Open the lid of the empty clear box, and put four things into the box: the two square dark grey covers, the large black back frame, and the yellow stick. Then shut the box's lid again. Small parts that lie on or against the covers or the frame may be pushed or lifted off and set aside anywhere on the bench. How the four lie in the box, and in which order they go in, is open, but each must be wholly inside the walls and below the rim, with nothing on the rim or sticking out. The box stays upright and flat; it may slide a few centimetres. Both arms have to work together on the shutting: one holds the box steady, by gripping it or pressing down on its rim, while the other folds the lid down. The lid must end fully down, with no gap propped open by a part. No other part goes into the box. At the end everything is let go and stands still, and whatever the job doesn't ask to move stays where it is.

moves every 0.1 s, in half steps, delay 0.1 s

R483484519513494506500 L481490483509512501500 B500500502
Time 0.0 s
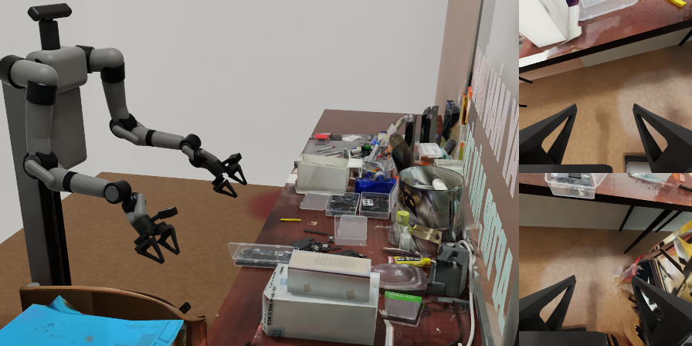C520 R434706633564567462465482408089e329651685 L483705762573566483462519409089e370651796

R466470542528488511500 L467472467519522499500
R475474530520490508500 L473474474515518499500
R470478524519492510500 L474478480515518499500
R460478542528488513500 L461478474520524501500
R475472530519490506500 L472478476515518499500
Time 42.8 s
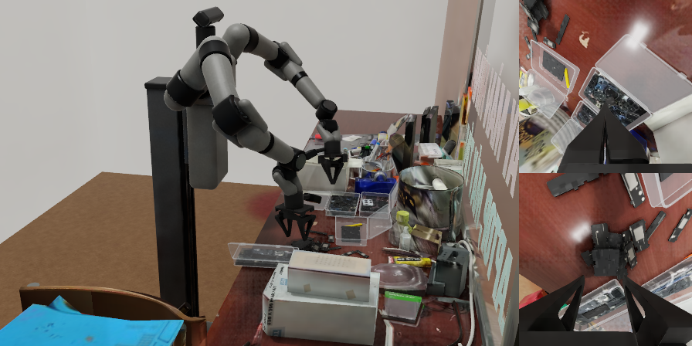C520 R527699649509599491573487433061e481595613 L562684725501593462466536587000e515584794

R502518500
R502516500e491524498
R500508502e491520496
R493504504
R488502501
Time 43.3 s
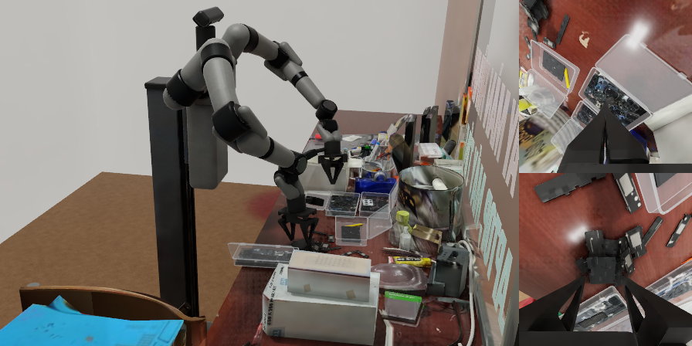C520 R529701649512599491573485433061e481598613 L562684725501593462466536587000e515584794

R489502498
R490502500
R492502502
R496502501
hold
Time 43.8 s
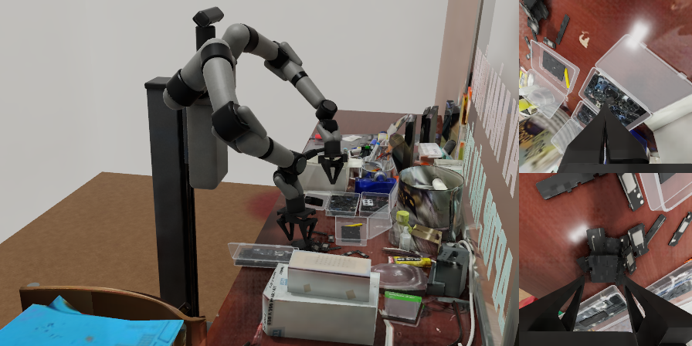C520 R528701649511599491573486433061e480598613 L562684725501593462466536587000e515584794

hold
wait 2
R500506498500498500500
R499510496500496500500
R501512494500494498500
R507512492
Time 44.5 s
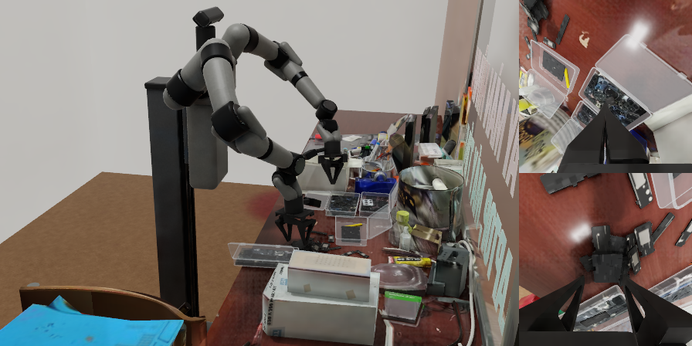C520 R527702649510599492575487435061e480598613 L562684725501593462466536587000e515584794

R505510493
R507508494
R506508499e491518498
R504508499e491520498
R500504502500500500478
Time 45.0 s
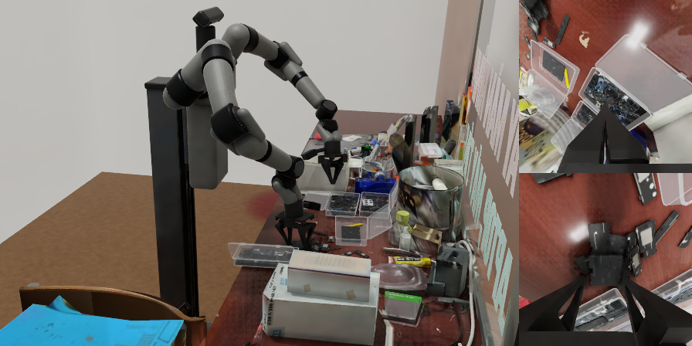C520 R527705648511599491575486436061e480600613 L562684725501593462466536587000e515584794

R502500500500500500478
R504498499500500500489
R506498499500500500493
R506498499500500498493
R504500501500500500493
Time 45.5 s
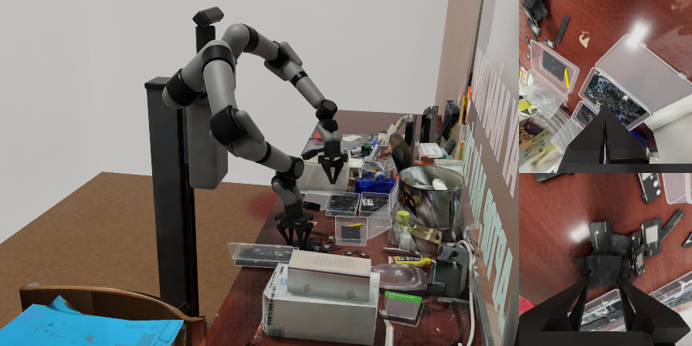C520 R527705648510599491575487436047e479600613 L562684725501593462466536587000e515584794

R504476499
R504450499
R517442504500496498490
R527450502500492498490
R546472513503484503490e522486509
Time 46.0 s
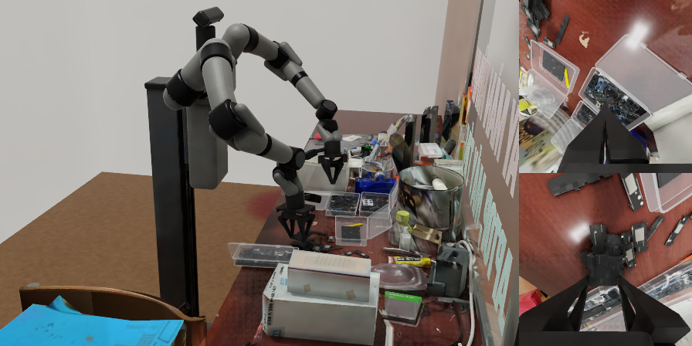C520 R529696648510599492577487437047e480596613 L562684725501593462466536587000e515584794

R566486523503476503490e540492522
R563496525503478503490
R567494526502476502490
R569500526503474503490
R567498525503478503490
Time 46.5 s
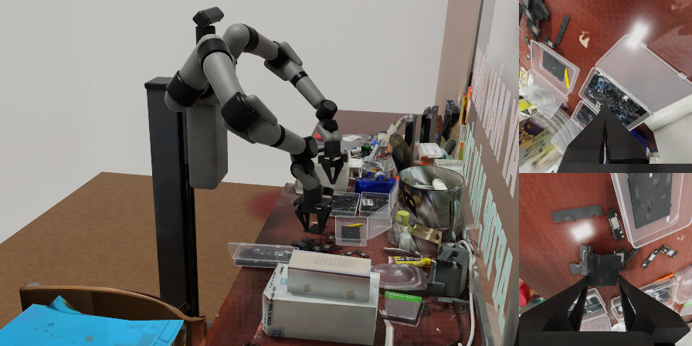C520 R543694652507600495588492454047e489592618 L562684725501593462466536587000e515584794

R567496526503476503490
R567500528503474505490
R563500525501476504490
R559498526500478502490
R550502522503480503490
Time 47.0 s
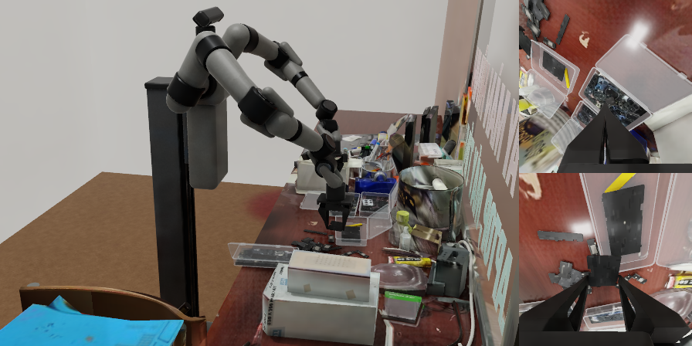C520 R557694657504600498595496470047e498591625 L562684725501593462466536587000e515584794

R543502517503484503490
R536500515500486502490
R530498516500488502490
R523504513500492502490
R518508508502494500490
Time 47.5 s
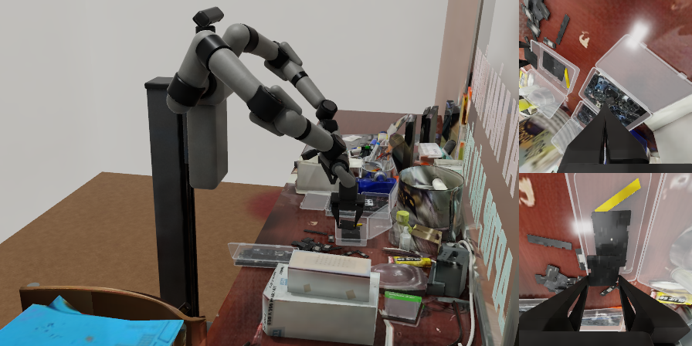C520 R566695660501600499598499482047e503591631 L562684725501593462466536587000e515584794

R516510507
R512512508500496502490
R510514510
R513512514502494500490
R508508510
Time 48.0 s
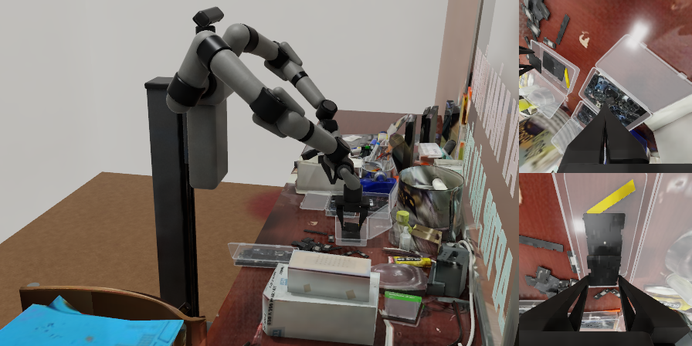C520 R569697661501600499599499486047e505593634 L562684725501593462466536587000e515584794

R503504503
hold
hold
hold
hold
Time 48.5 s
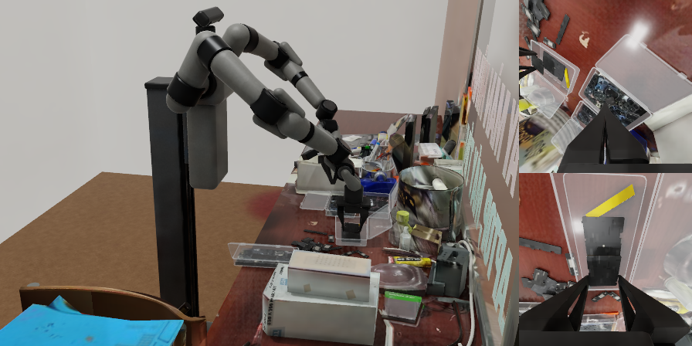C520 R569698661501600499599499487047e505594635 L562684725501593462466536587000e515584794

hold
hold
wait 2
R502512502
R502524502
R499532504500502502490
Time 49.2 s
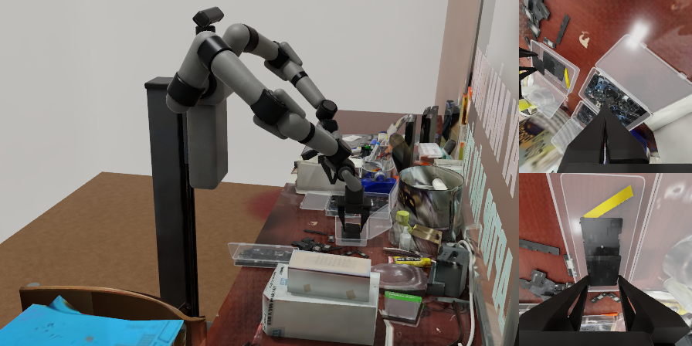C520 R570699661501600499599499487047e505595635 L562684725501593462466536587000e515584794

R499532506
R501518506500500500514
R501506504500500500509
R502498502500500498506
hold
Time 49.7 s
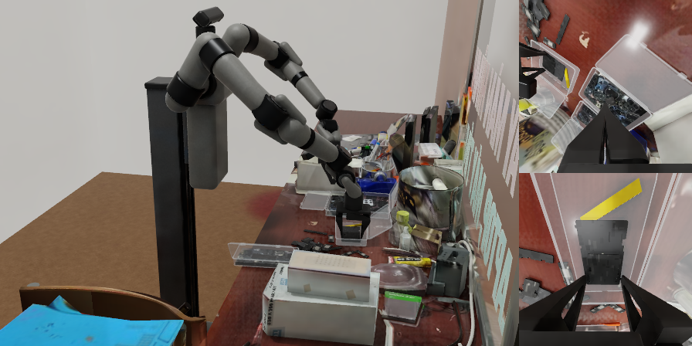C520 R570704662500600500599500486056e506598637 L562684725501593462466536587000e515584794

hold
hold
R500472498
R498444498
R486440491500490498500
R465460479498480500500
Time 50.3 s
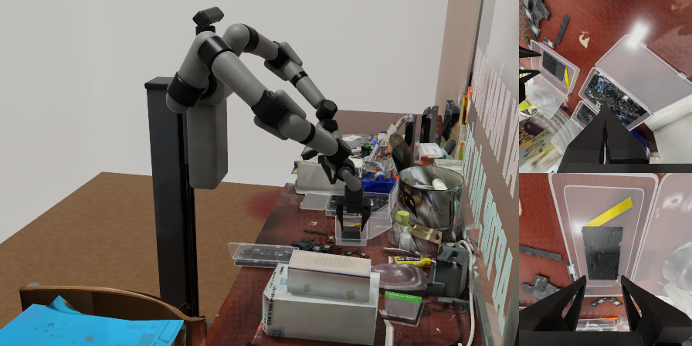C520 R570697664502600501599498488055e505594635 L562684725501593462466536587000e515584794

R439488472499472504507
R428498470497468507507
R428498470497464505509
R431496474498464502506
R431496474498464502508
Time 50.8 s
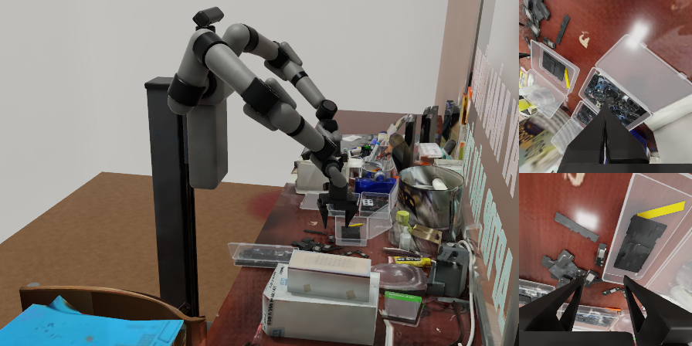C520 R555694659498600500599502515065e498585627 L562684725501593462466536587000e515584794

R433498473498464500505
R435496475500466500507
R442496480500470500505
R462498484500480500500
R473508489500484500500
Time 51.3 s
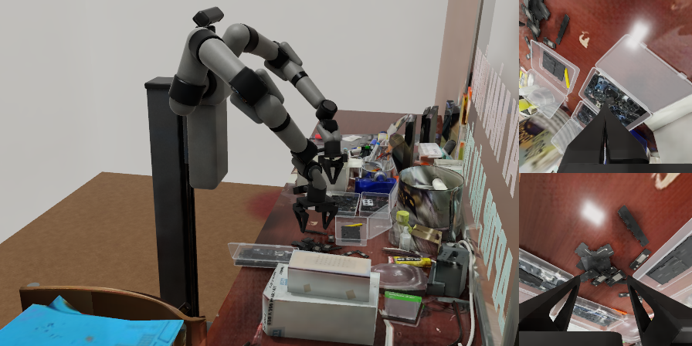C520 R538694654496600498589504544075e491578622 L562684725501593462466536587000e515584794

R478516494502486498500
R476518495500490500500e490510490
R485520497
R488522501
R496518501
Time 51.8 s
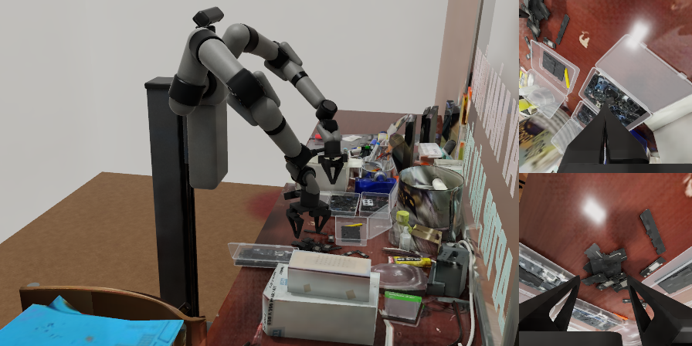C520 R534698653497600498586504551075e490579620 L562684725501593462466536587000e515584794

R502516498
R504514499
R503516503
R505514503
R505508503
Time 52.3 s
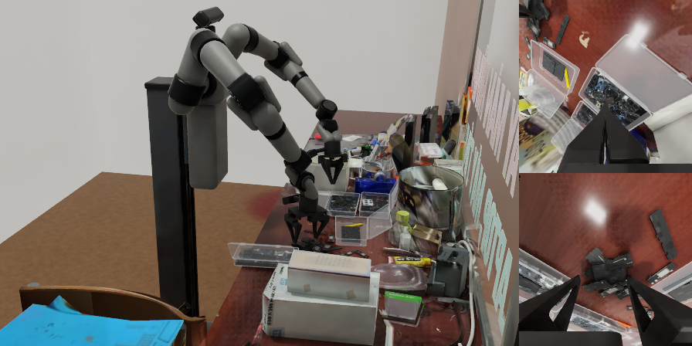C520 R533702652495600497586505551075e490582621 L562684725501593462466536587000e515584794

R505504503
R506500501
R506500501
R506500501
R506500501
hold
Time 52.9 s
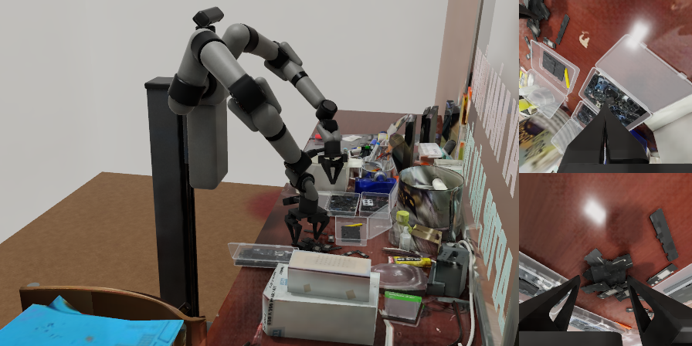C520 R533702652496600498586505551075e491582621 L562684725501593462466536587000e515584794

hold
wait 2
R504506499
R508512500
R506510501
R503510503502502502500
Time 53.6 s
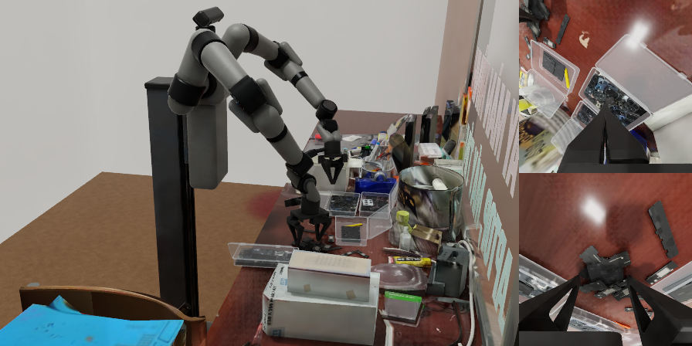C520 R535703652497600497586504550075e491583621 L562684725501593462466536587000e515584794

R507510503
R506510499
R498508502
R497506503
R498506502
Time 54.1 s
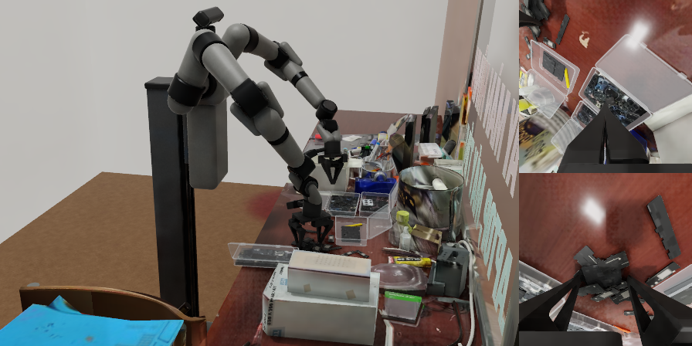C520 R536706652496600498587504550075e492585622 L562684725501593462466536587000e515584794

R498508502
R498504502
R498504502
R498504502
R498504502
R498504502
R498504502
R498504502
R498504502
R498504502500500500495
R498502502500500500495
R497502503500500500492
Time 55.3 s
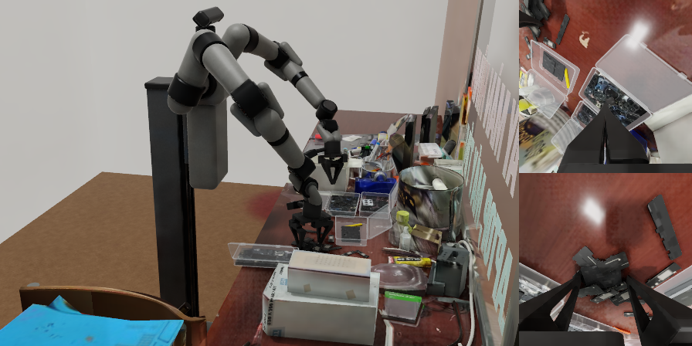C520 R536706652497600498587504550071e492586622 L562684725501593462466536587000e515584794

R494502501500500502495
R496502501500500502492
R496502501500500502494
R496504499500500500492
R498504498500500500495
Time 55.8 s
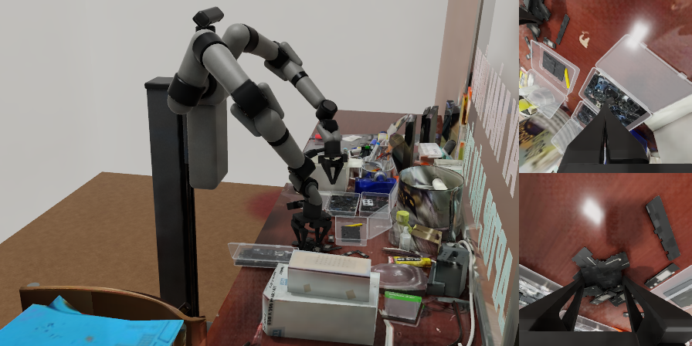C520 R537706652497600498587504550059e492586622 L562684725501593462466536587000e515584794

R498502500500500500490
R498502500500500500491
R498502500500500500491
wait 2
R498490502
R498478502
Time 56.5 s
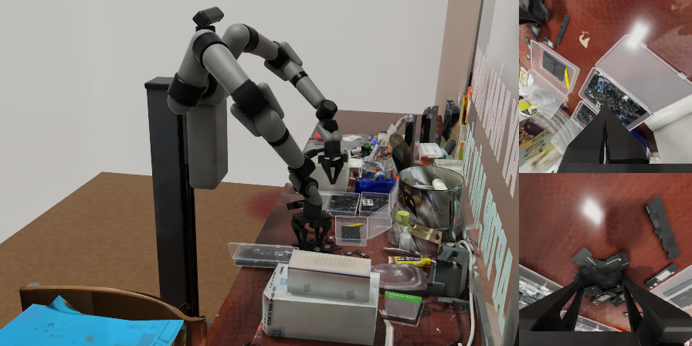C520 R537706653497600498587503550058e492585622 L562684725501593462466536587000e515584794

R498474502493500495490
R501476496483500489490
R496482501476500485490
R497484507473498481490
R500482518475496481490
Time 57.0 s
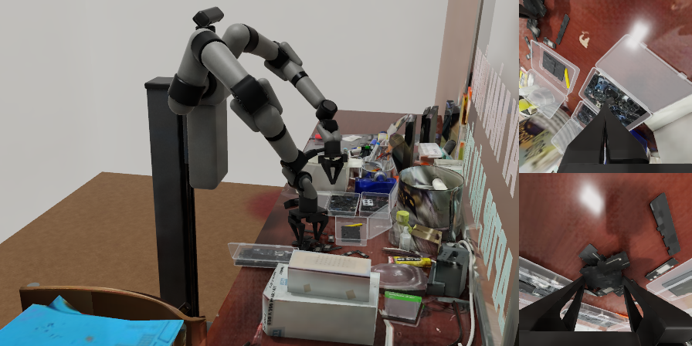C520 R535702652506598483588503548058e493583623 L562684725501593462466536587000e515584794

R502482518475496479490
R503484514473496479490
R499486516473496481490
R501490514485496489490
R498496511
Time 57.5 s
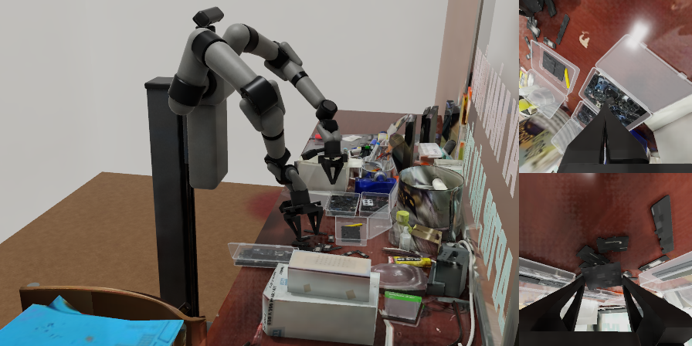C520 R536699654521591465587499549058e498585629 L562684725501593462466536587000e515584794

hold
R497498497
R497498497
R498498498
hold
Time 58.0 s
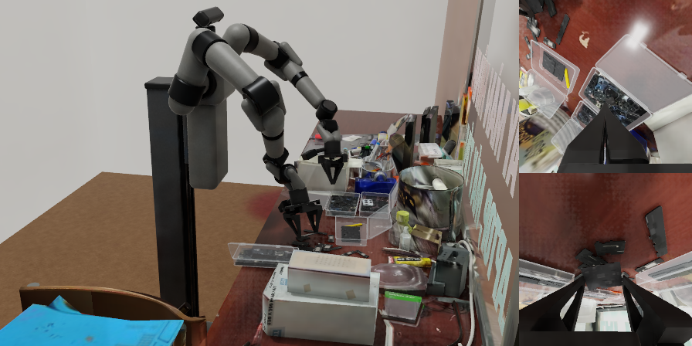C520 R535699655522591464587499550058e499585629 L562684725501593462466536587000e515584794

hold
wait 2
R523486511509504504490
R547472520518506508490
R561466518518508506490
R562478511516508507490
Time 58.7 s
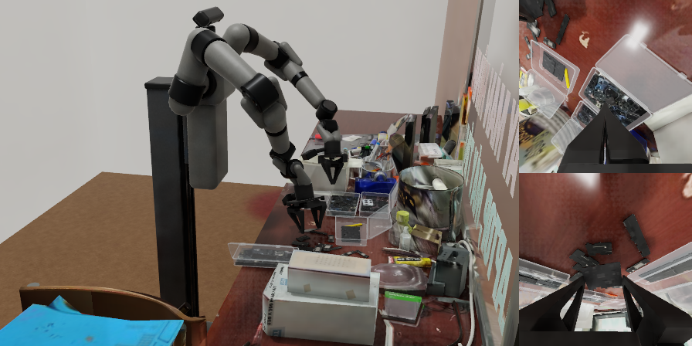C520 R540696660518594472587499550058e499583629 L562684725501593462466536587000e515584794

R563492515516510509490
R554496515514508507490
R555502519516508507490
R558508532519506510490
R559506528516506509490
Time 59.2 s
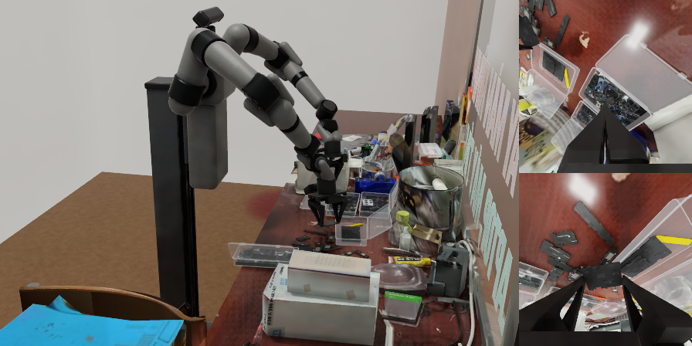C520 R556694664509598485590499543058e500584630 L562684725501593462466536587000e515584794

R551504528516506507490
R540508526514506507490
R538506523512506508490
R531504522511504506490
R527504519509502504490
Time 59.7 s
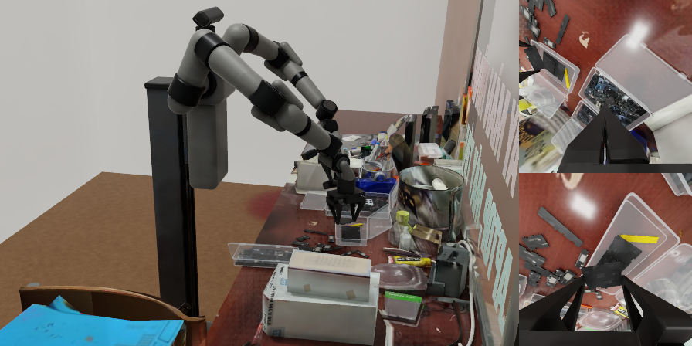C520 R566694668503600494592499540058e504589634 L562684725501593462466536587000e515584794

R515504511505502503490
R510508508504502501490
R510512508
R511514506504502501490
R512514508
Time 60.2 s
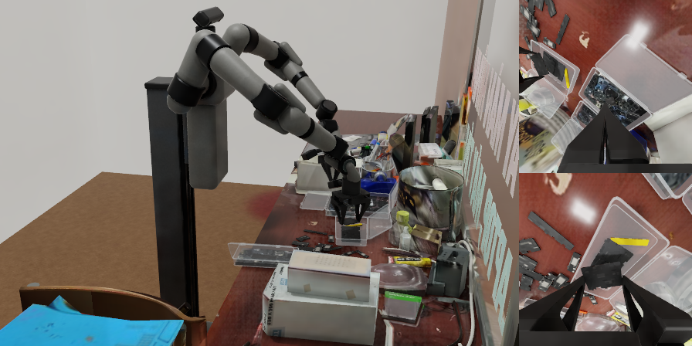C520 R569696670501600498592500539058e506591636 L562684725501593462466536587000e515584794

R514512507504502501490
R510512508
R508508507
R503504505
R505500503
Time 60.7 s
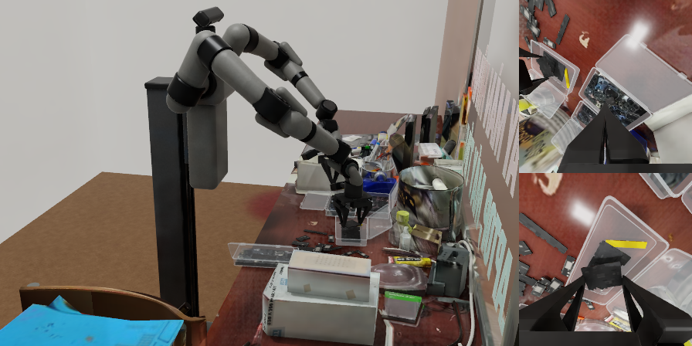C520 R571698671500600499592500539058e506594637 L562684725501593462466536587000e515584794

R504500501
R504500501
R504500501
hold
hold
hold
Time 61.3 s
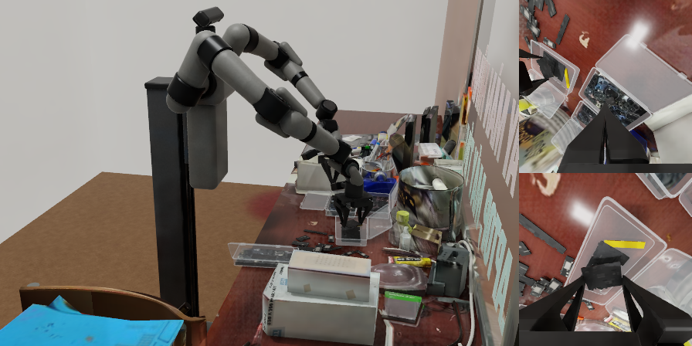C520 R571698672501600500592500538058e507595638 L562684725501593462466536587000e515584794

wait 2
R502510500
R502520502
R500528502
R501528506
R503516505502502498514
R505504505502502498509
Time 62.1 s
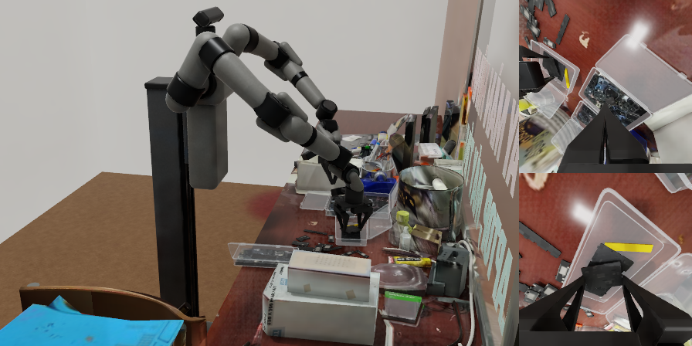C520 R571703671499600499592501538060e507597640 L562684725501593462466536587000e515584794

R505498503502500498506
R505498503
R504498501
R504498501
R504468501
R502440502
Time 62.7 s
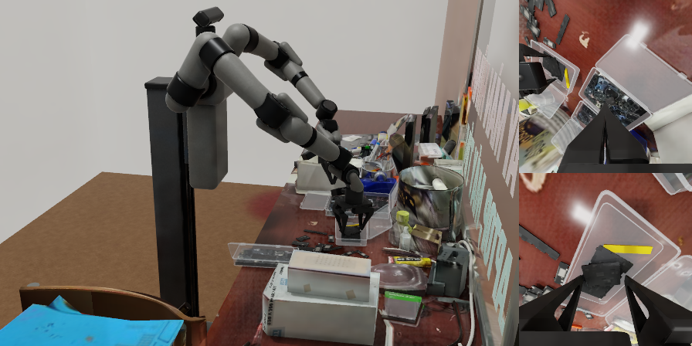C520 R571702672500600500593500538067e507596639 L562684725501593462466536587000e515584794

R503446497
R506456478498504498500
R500460471498510502500
R511460467498520498495 L500506473
R521468465498530492495 L502510444
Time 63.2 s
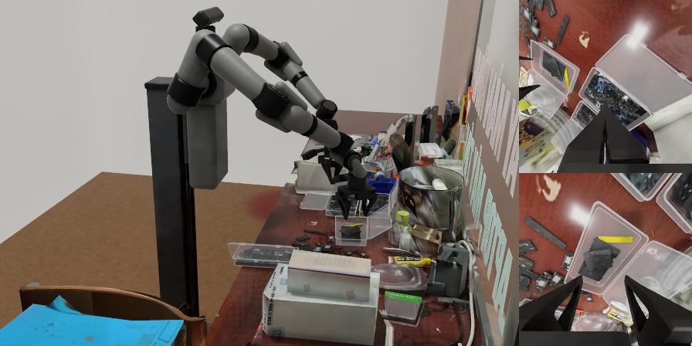C520 R575689670503600500595497532064e506590636 L562684724501593462466536587000e516586793

R523480466500532490494 L502516424
R525486464502530489500 L504516421
R519490473501522494500 L503512446
R518492472501522494500 L505510446
R522492469502528491500 L507514439
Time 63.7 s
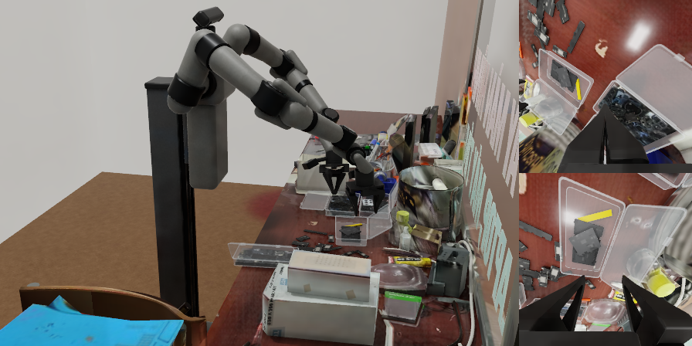C520 R580685664510599499599490510058e505588634 L562688709501593463467535588000e521592786

R520494471501522494500 L505512448
R519496463499524494493 L498518451
R521496465501528494493 L503526465
R519494473501522494500 L503524475
R519504482499512496500 L500518480
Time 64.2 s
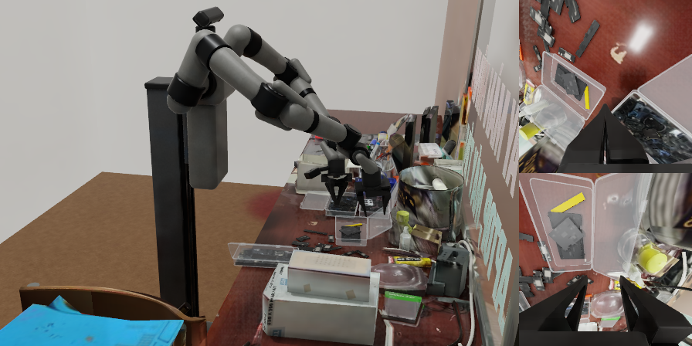C520 R587683656516599497598483488051e506590634 L562693698499592462467536587000e524598780

R521510491 L504516489
R522510495 L503516493
R516508501502502500500 L502512491
R512508499 L504510491
R510508498 L505508493
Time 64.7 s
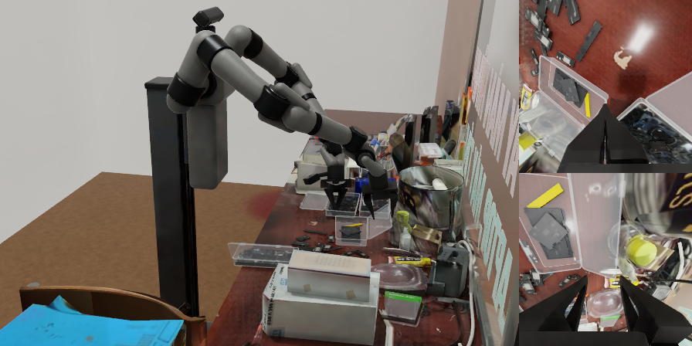C520 R592684654518598497597481484051e507592637 L561696696499593462467535588000e524601778

R509508496 L503508493
R510506500500502502500 L505508493
R506506501 L505506495
R500506502 L505502495
R497504503 L506500499
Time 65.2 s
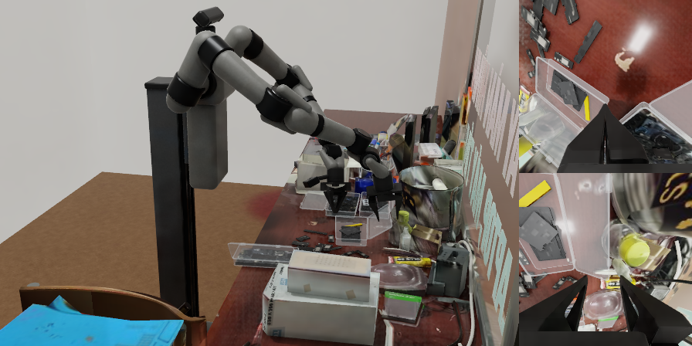C520 R595685653519598496597481483051e509593639 L561698695499593463467535588000e525602777

R496504501 L506500499
R496502501 L506500499
R496502501 L506500499
hold
hold
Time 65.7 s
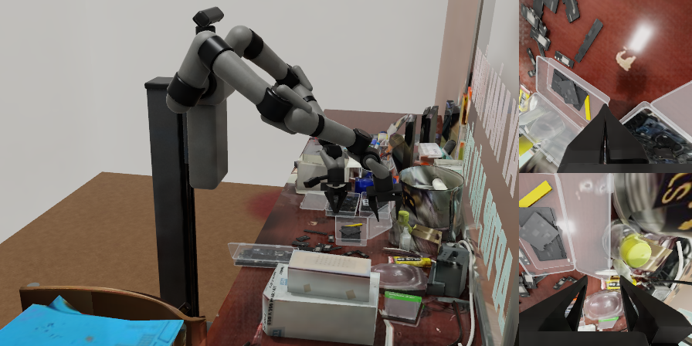C520 R594685653518598497597482483051e509594640 L562698695500593463467535588000e525602777

hold
R498514498 L500504500
R496526499 L500506498
R496526499 L500506498
R500520502 L499506496
R504514501 L502504498
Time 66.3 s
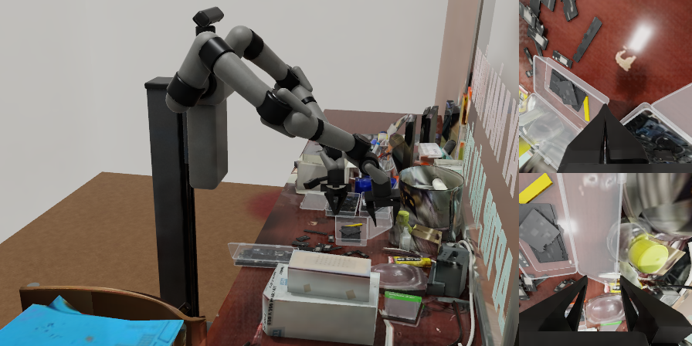C520 R593690653516599497597484483051e509596640 L562699694500593463467535588000e525603776

R504512501 L500504498
R502516500 L499502496
R504512499 L499502496
R506506499 L499506496
R506500501 L500508498
